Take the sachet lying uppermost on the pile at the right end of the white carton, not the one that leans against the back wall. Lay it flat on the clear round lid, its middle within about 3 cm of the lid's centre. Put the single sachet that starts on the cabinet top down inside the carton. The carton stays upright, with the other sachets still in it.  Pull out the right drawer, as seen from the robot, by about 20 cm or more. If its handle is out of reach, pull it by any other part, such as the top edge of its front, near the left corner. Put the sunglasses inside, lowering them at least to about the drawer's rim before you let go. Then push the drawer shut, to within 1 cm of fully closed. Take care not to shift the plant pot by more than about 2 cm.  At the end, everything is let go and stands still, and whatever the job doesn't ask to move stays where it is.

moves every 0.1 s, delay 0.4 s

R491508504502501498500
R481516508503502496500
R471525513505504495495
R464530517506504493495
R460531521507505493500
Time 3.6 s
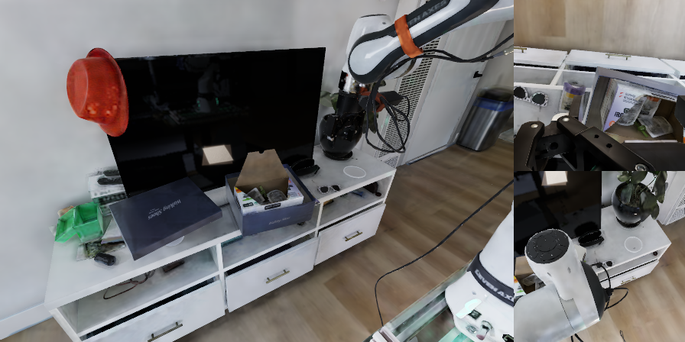C532 R566591429496600501417497444086e629481334

R467523520506504495500
R466523521506504495500
R466523523506505495500
R462526524507505494500
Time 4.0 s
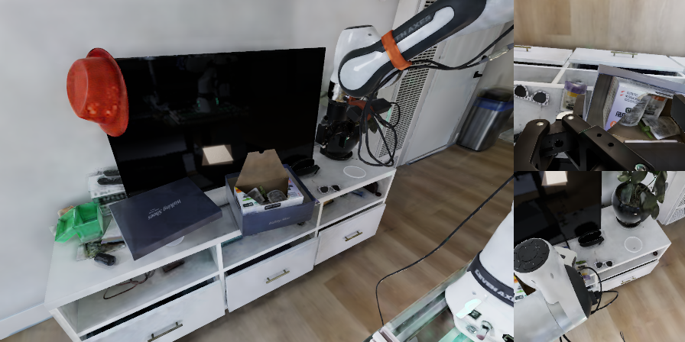C532 R560598430501600505416504446081e625482339

R466522521505504495500
R464525521505504495494
R462526522506504495494
R460528523507505494495
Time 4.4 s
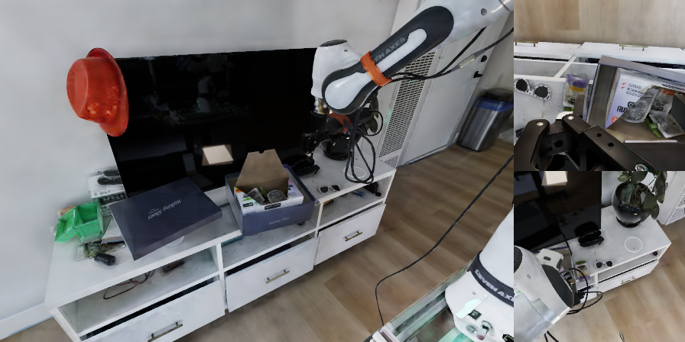C532 R552605434508599510414512450081e617484348

R466523520506504495500
R466524520506505494500
R466524522506505493500
R464526523507506492500
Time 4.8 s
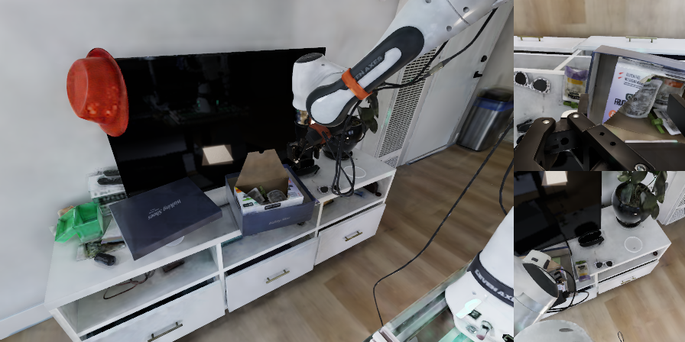C532 R543613438513598515413519453075e610488357

R470521521506505493500
R469523522506505492495
R470522523506505492495
R470521523506505492500
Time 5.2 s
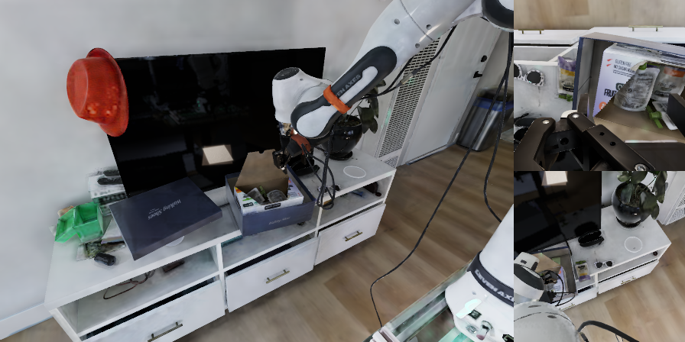C532 R533620441518597519413524458075e601494365

R474519521506504493500
R477516519506504493500
R481513518505504494500
R484509516505503495500
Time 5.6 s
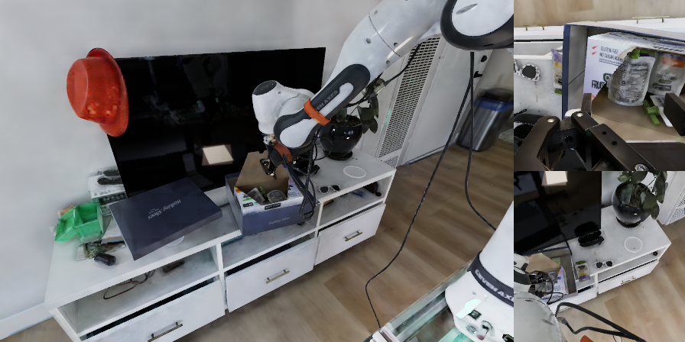C532 R525628444524595522413531462070e592502370

R486506515505503495500
R489504514505502495500
R491502512504502496500
R492502511504502496500
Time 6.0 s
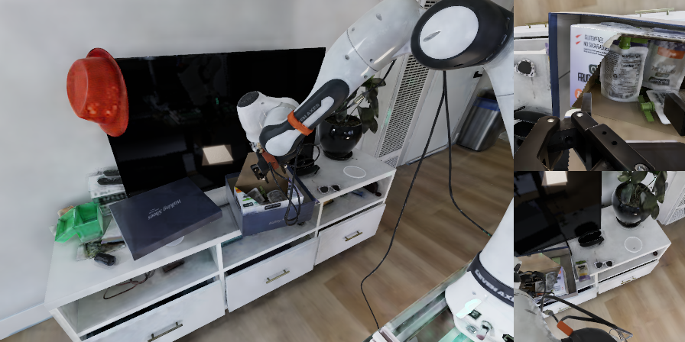C532 R518634447528593525413536466070e585510374

R493502511504502496500
R493503511504502496500
R493502510503502496500
R495500509503502497500
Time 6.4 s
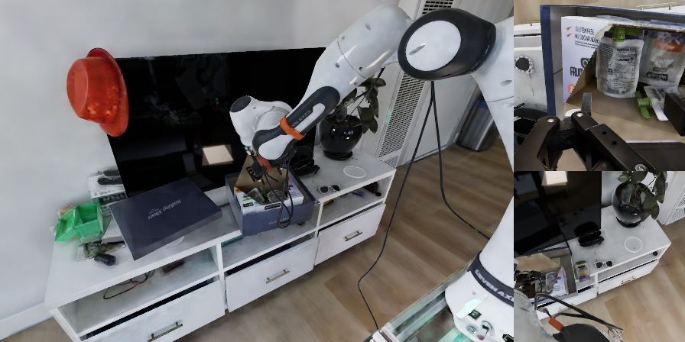C532 R515636449530592526413538467070e582513375

R497498508503501497500
R498497508503501497500
R499496507503501497500
R499496507503501497500
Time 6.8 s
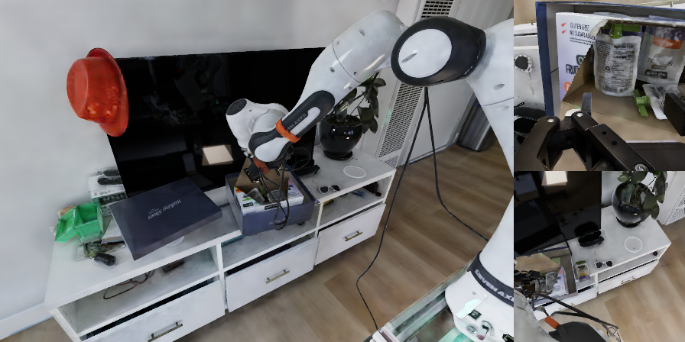C532 R514637449532591527414539468070e580516375

R499498505502501498500
R499499503
R500500502
hold
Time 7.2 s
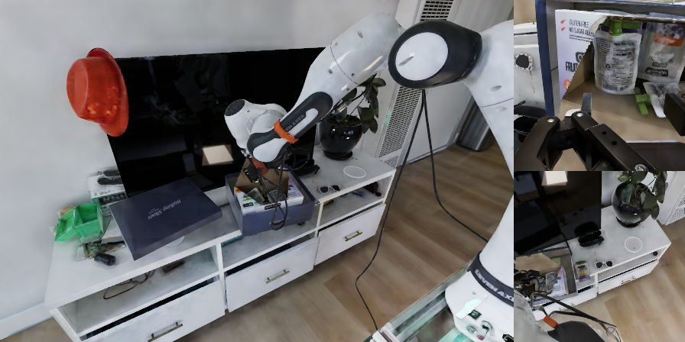C532 R513637451533590527414540469070e579517375

hold
hold
hold
hold
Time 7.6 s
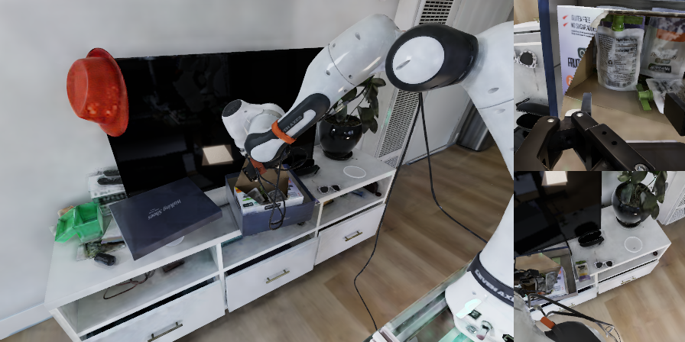C532 R513637452534590529414542470070e578518375

R502511503
R504523507
R506536512500499500500
R505545516
R501540515500498503500
R501540516500498504500
R502540517500498504500
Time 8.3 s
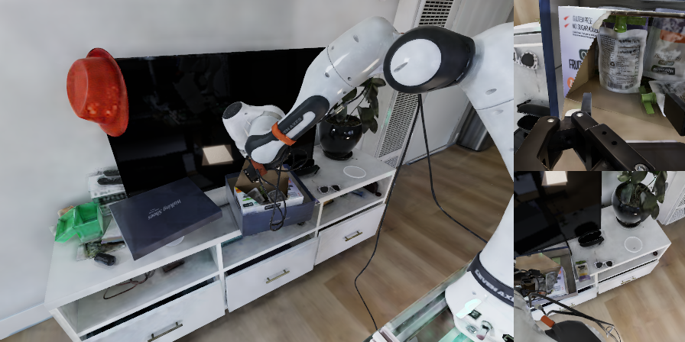C532 R514639452536589528415543471070e577520376

R505541518500498504500
R506542518500499504500
R504533514500499504500
R502529512500499504500
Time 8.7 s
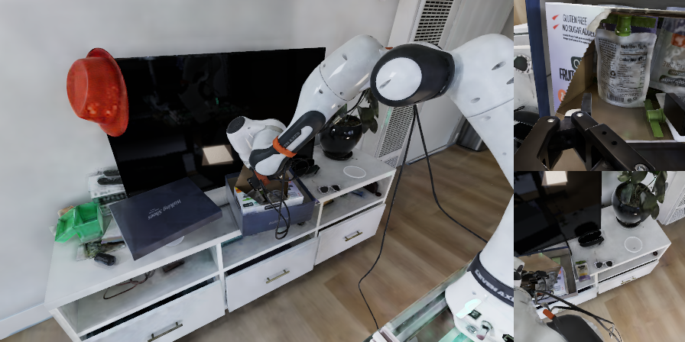C532 R517650455537588529416545470070e575525379

R500524511500499504500
R499522510500499504500
R499520510500499504500
R499518509500499504500
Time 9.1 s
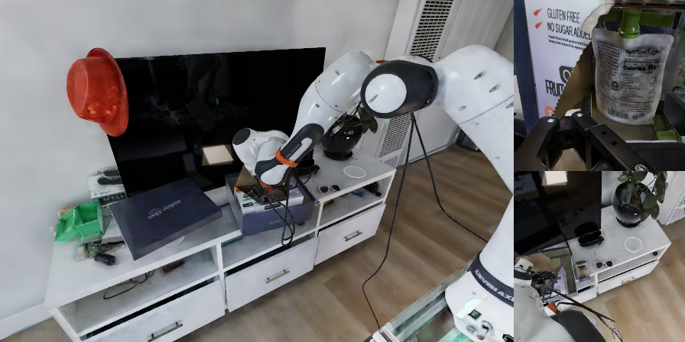C532 R521662459537588529416545470070e574532382

R499516508500500504500
R498514507500500504500
R497511506500499504500
R497511506500499505500
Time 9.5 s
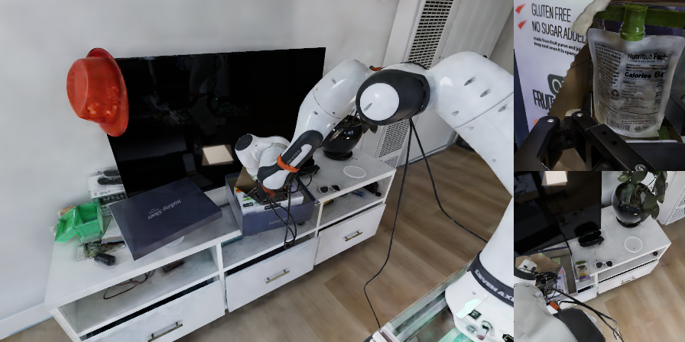C532 R523667461537588529416545469070e573536383

R498512506500499505500
R499512506499499504500
R499512505499500504500
R499511505499500504500
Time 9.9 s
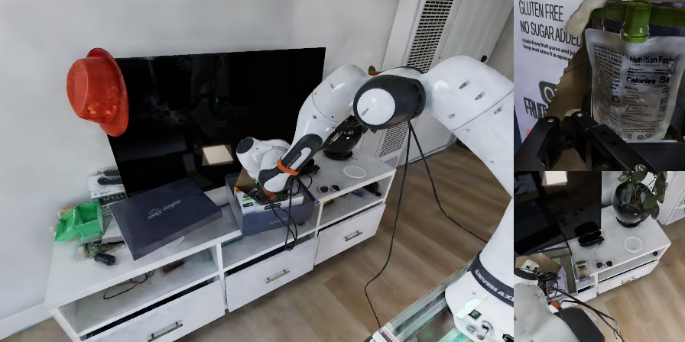C532 R524670462537588529416545470070e573538384

R499510504499500504500
R499509503499500504500
R499508503499499504500
R499508503499499504500
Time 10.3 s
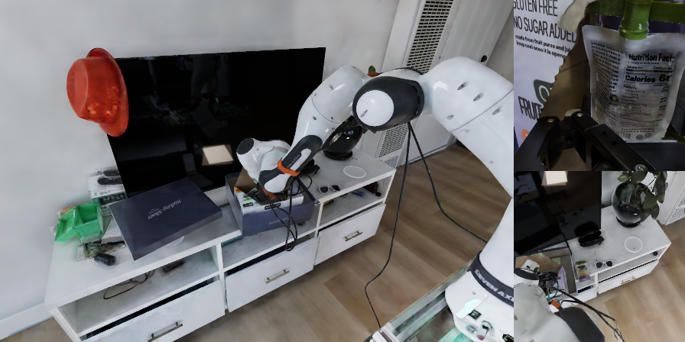C532 R524671463537588530416545470070e573539384

R500507502499500503500
R499505500
R499503498
R499501497
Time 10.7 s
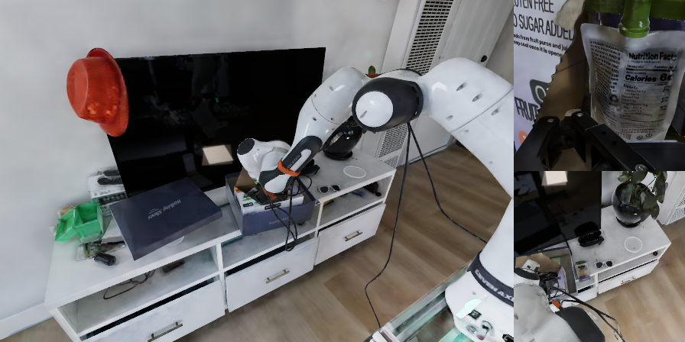C532 R523672463536589530416544470070e573540385

R498500497
R498500497
R498500497
R499500497
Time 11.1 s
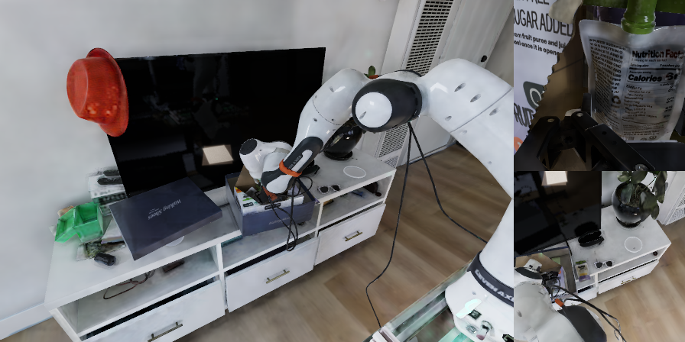C532 R524673465534589529415543470070e573540386

R499500497
R499500498
R499500498
hold
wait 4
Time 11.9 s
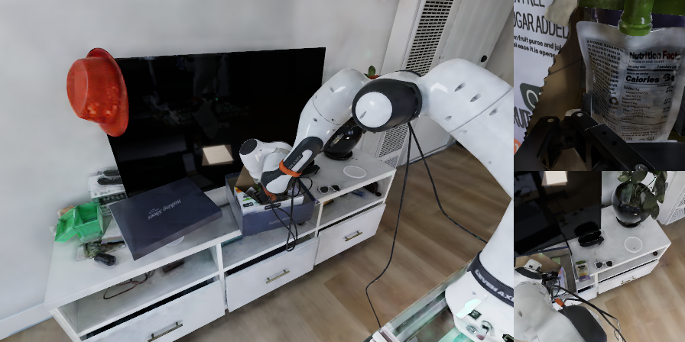C532 R523673464534590529415542470070e573540386

R501499500500499500460
R501499500500499500460
R501499500500500500460
R503499501500500500460
R503499501500500500460
R503499501500500500460
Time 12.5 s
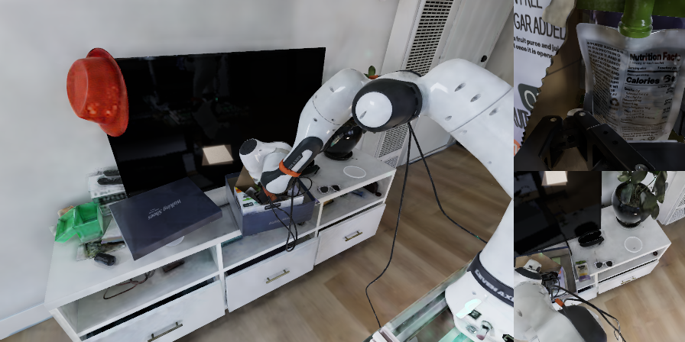C532 R523673464533590529415542469062e573540386

R503499501
R503499501
R503498501
R502498501
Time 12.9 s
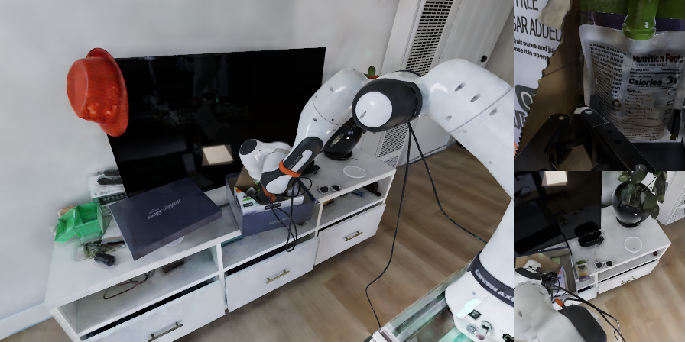C532 R523674464533590529414542469058e573540386

R501489501506500502490
R500480501512500504490
R496470500518500507490
R492460497521501508490
R486453493522502508490
R482450491521502508490
R479448490515502507490
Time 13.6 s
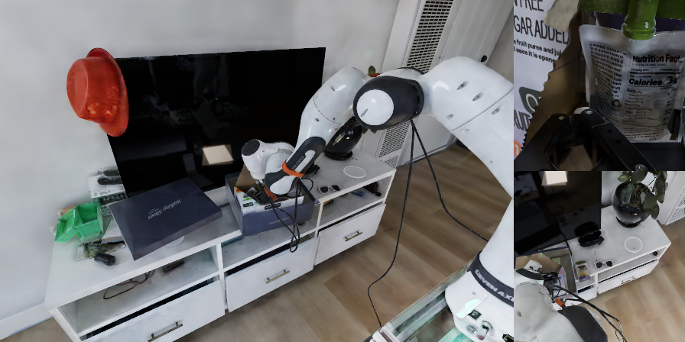C532 R523673464531590532414541469058e574539385

R478447490510501506490
R484443492505500505490
R491439493502500504490
R506435494499499503490
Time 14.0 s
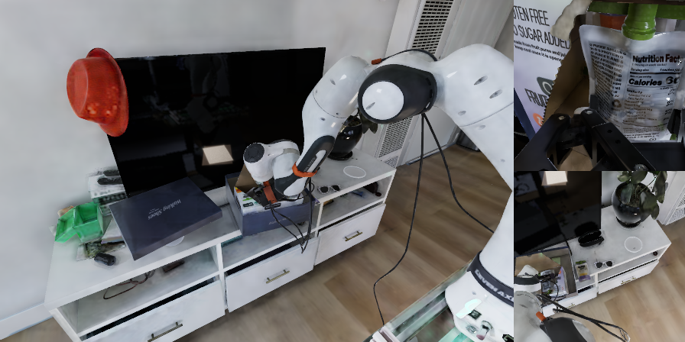C532 R519663463524583550411539478058e571530377

R517434492497498503490
R531449496496497503490
R540465500496496503490
R546480504496495503490
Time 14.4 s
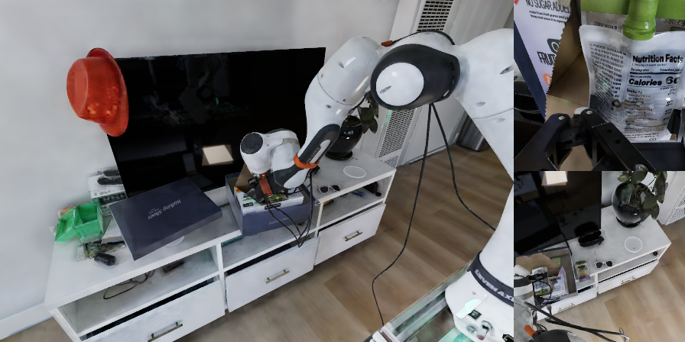C532 R514649461519582554409535479058e573521372

R535488504498496503490
R533491507499495502490
R533492509500495502490
R536491512500494502490
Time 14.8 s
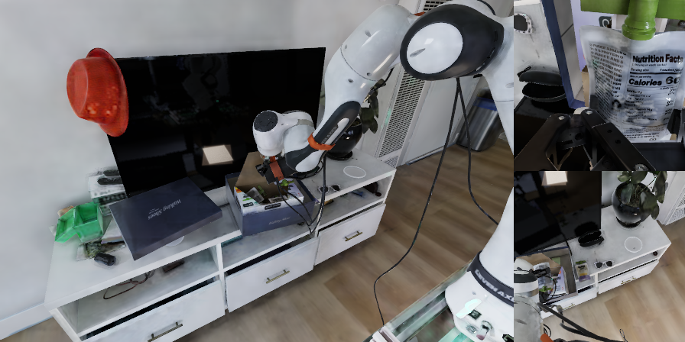C532 R523636462515584552409532475058e582509370

R529491511501495502490
R531491514501495503490
R532491516501495503490
R536492519501495503490
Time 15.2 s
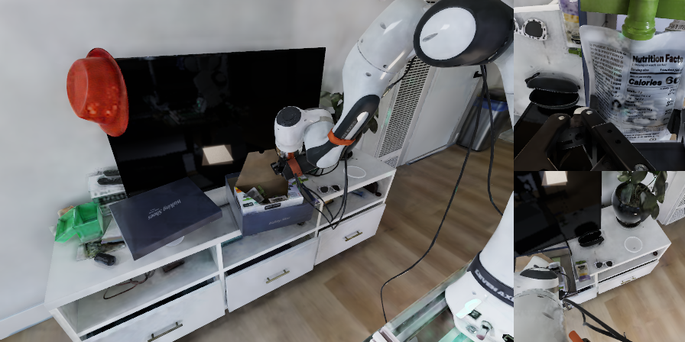C532 R535637464511586550409529470058e588505371

R528492517501495502490
R528493519501495502490
R528495522501495502490
R531497526501495502490
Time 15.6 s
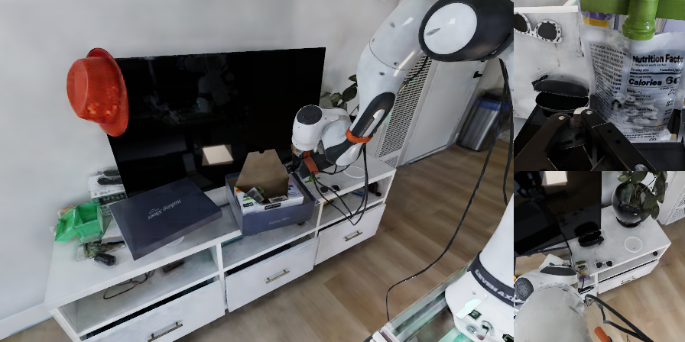C532 R546638467507587550410527466058e593503372

R525497524502496501490
R525501527502497501490
R524504530502497500490
R526507535502496500490
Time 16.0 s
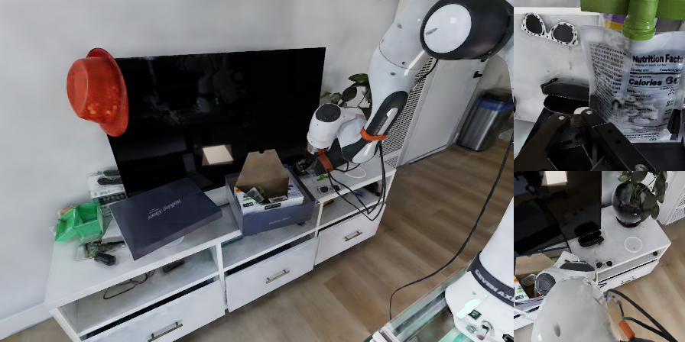C532 R556638471504587549411525462058e596503375

R520506533502497500490
R520507538503496501490
R520508542503496501490
R522510546503496500490
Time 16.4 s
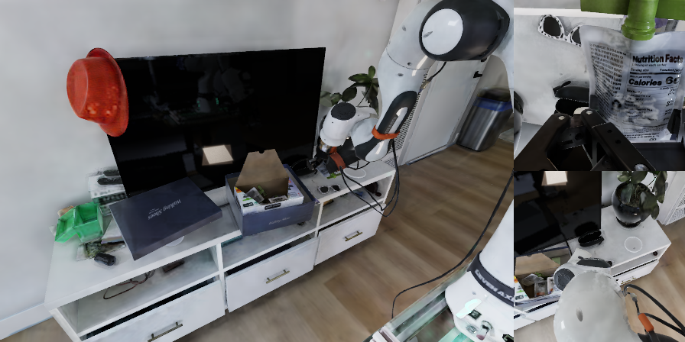C532 R568639476501588548411523460058e600504378

R517508542503496500490
R517509542503496501490
R516510544503496501490
R519511547503496501490
